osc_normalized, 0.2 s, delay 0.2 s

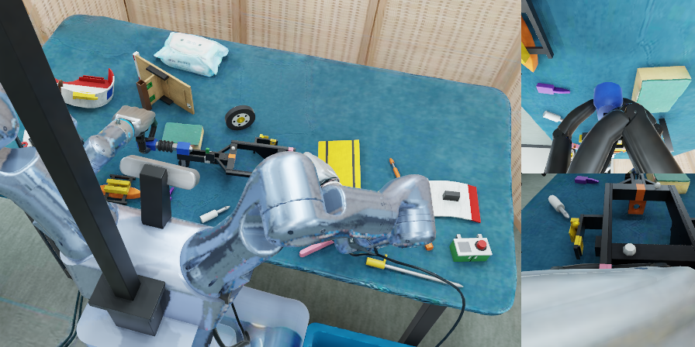R 373 -144 35, -17 87 -45, 98 19 0, 4, tips -3 101 102, -23 107 135, -25 80 84, -39 82 69, -57 80 62. L 362 195 71, 6 -47 -88, 99 14 -1, 23, tips 25 94 112, 55 113 139, 46 80 85, 53 84 62, 67 80 48. Camera -353 -277 1058, 57 15 -80, 27 -96 1

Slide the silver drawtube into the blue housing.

[-0.002, 0.001, 0.001, 0.000, 0.000, 0.000, 1.00, 0.000, 0.000, 0.000, 0.000, 0.000, 0.000, 0.000, 0.000, 0.000, 0.000, 0.000, 0.000, 0.000, 0.000, 0.000, 0.003, -0.036, -0.002, 0.000, 0.000, 0.000, 1.00, 0.000, 0.000, 0.000, 0.000, 0.000, 0.000, 0.000, 0.000, 0.000, 0.000, 0.000, 0.000, 0.000, 0.000, 0.000]
